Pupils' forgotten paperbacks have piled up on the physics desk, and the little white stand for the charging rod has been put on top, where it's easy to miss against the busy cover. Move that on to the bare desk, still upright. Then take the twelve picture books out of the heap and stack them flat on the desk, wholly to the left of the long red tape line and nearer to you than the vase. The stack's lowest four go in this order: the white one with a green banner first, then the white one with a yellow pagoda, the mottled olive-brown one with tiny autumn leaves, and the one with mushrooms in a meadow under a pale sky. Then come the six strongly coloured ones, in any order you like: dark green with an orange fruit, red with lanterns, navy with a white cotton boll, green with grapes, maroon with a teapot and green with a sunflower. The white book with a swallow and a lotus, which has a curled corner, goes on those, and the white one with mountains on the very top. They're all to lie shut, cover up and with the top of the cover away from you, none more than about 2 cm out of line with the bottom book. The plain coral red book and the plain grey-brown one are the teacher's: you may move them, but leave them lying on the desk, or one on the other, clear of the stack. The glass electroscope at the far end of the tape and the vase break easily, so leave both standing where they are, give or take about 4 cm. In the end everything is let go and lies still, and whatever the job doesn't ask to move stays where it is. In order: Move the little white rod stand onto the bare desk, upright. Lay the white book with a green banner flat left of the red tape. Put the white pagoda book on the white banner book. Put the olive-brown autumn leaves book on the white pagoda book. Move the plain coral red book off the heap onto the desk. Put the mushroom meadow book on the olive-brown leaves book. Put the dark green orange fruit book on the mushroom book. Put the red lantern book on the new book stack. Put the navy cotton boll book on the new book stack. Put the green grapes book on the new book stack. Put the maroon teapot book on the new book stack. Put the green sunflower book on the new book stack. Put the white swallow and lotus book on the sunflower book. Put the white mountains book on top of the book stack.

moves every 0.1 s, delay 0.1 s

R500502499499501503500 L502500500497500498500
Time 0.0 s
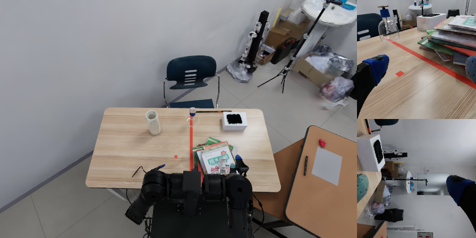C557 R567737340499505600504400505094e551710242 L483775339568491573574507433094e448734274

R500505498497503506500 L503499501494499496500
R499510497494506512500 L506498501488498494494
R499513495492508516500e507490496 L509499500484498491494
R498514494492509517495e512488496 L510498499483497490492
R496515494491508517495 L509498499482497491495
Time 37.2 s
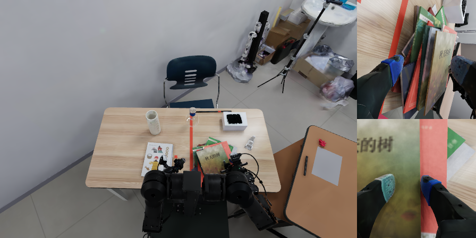C557 R567783354473565571595506531031e584725268 L499778349559548565548414520057e468735264

R486505493 L533497484498497492500e503492489
R489505494 L525498487498497494500e495494493
R492504494 L521502489499500497500
R493504494 L517505492499500498500
R493504494 L516505493499500497500
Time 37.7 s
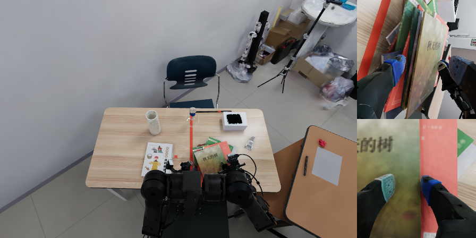C557 R563783353473565571595506531031e583725267 L511777344560543567539411522054e469733261

R495504495 L514504495499499497500e493501502
R495504496 L512504496e489502504
R495504496 L510504495
R496504496 L505502498500501500500
R497502496 L504504499
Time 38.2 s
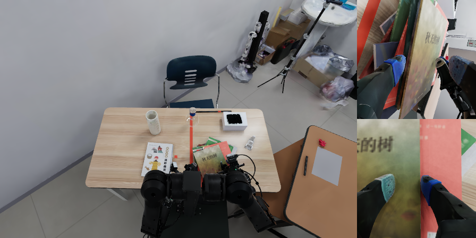C557 R562783353473565571595506531031e582725267 L516778342561542567536410524054e468734262

R498501496 L505505500
R499500497 L506504501e494504506
R501500499 L505501501e492503506
R501499499 L502501500
L500502499
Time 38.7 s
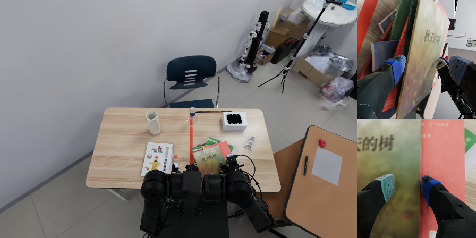C557 R562783352472566570595507531031e582725266 L518780343561542567535410524054e467734263

hold
hold
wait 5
L502504500501499499500
L504508501502499498500
R500501500 L508514502502499496500
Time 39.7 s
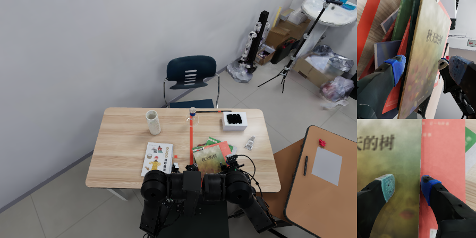C557 R562783351472566570595507531031e582725266 L518782342561541568535409523054e467735264

L512516505503499495500
R500502500 L516511508502499497500
R500502501 L518504511e505509515
R500502501 L518497513e503508515
R499502501 L517498512
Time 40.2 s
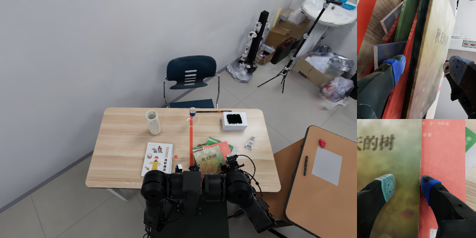C557 R562783351472566570595507531031e583724266 L525786345562536570531407520054e470738269

R500502501 L511498508501500499492
R501500500 L508498504500500499493
R511490500 L504494502500500499482
R520479500 L502490501500500499486e494500500
R537475501500502498500 L501487500501499498477e492499499
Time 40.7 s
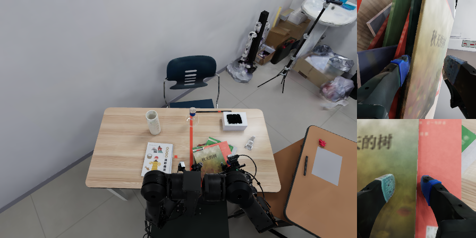C557 R565781351472566570595508531031e584723266 L527786347562536570531407521039e470740272

R545477500499502498500 L500488499501500499484
R552486500497506495500 L499487499501500499480
R554494500495510492500 L499485499501500499488
R540500499495509494500 L495479498500500499486
R526500500497506496500 L492471498500501499492
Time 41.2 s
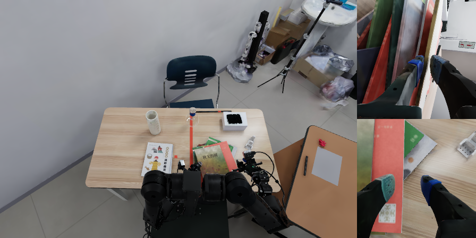C557 R586772351482570569597503523031e590715265 L527779348562534571530407519009e467739271

R512501499498503498500 L485464499500501499493
R505502499 L479463499500500500495
R502502499 L466473504501502501500
L458483508502505501500
L448495513502506504500e478494503
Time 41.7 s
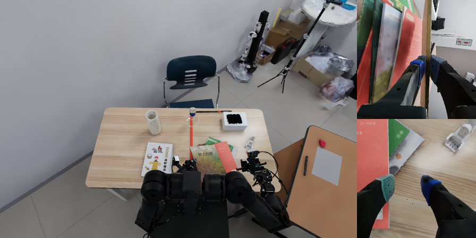C557 R590772351486572568598501519031e591714265 L515765349565535567531407519005e459735268

L445498516503508505497e482496506
L442500518503507504497
L442502518503507504497
L441501519504506504497
L443499521504505503497
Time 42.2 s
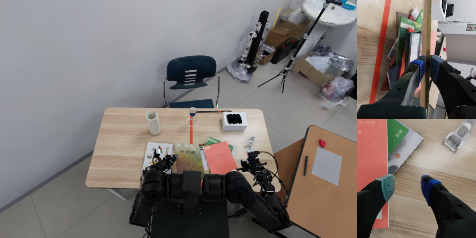C557 R591773351486572568598501519031e591714265 L490767356571539558540409512005e453735273

L444498522504505502497
L444497522504505502497e497512544
L444497523504505502497
L444497523504505503497
L452503519503504508497
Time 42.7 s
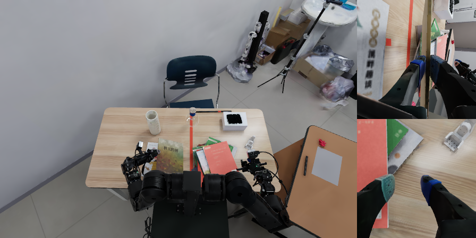C557 R591773351487572568598500519031e591714265 L461770365577542549547412503005e451740290

L460508516503502511497
L476509509502501510497
L488508504501500508497
L497503502501500504497
hold
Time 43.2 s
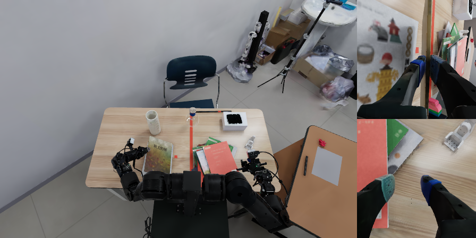C557 R591773351487572568598500519031e591714265 L450774369570552548559419500005e446737299

hold
hold
hold
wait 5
R500499499501498498500 L499504500501499500507
R499499498502496497500 L499508500
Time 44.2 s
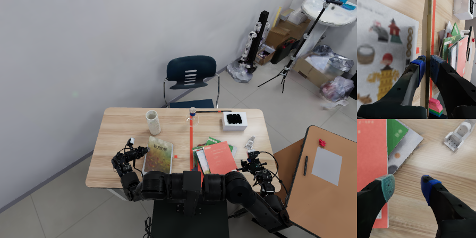C557 R591773351487572568598500519031e591713265 L450774369570551549560420498005e446737299

R499499494505492492500 L499517500500498501500
R499498491508489489500 L498522501501497503500
R498499488508488488500 L495526501501498507500
R498499488508487488500 L492530500500499511500
R497498489508487488506 L492535498498501515514
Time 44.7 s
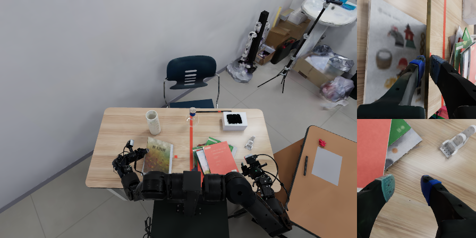C557 R591772347487566574591478536031e590711262 L445783371563555555567426498009e446737300

R498498489508488487506 L494538496497502517500
R499498489509488487506 L499533496498502515507
R499499488508487487500 L501526499499501512500e498499496
R500500487508488487500 L505515498499501506517e496498494
R499501487507488487500 L504509494497501503516
